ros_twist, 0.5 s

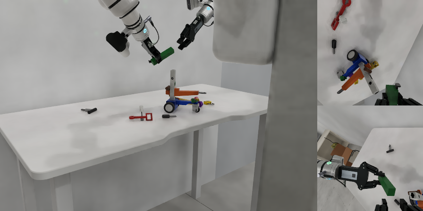R 321 -32 272, 9 72 -68, 44 -65 -62, 30. L 353 65 219, 30 -73 -62, 90 0 43, 21. Camera -465 763 318, 73 -63 -26, -65 -76 0

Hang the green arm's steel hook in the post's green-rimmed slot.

right_twist: {linear: {x: -0.002, y: 0.000, z: -0.001}, angular: {x: 0.00, y: 0.00, z: 0.00}}
right_gripper: {position: 0.031}
left_twist: {linear: {x: -0.016, y: -0.038, z: 0.013}, angular: {x: -0.06, y: -0.26, z: -0.21}}
left_gripper: {position: 0.000}
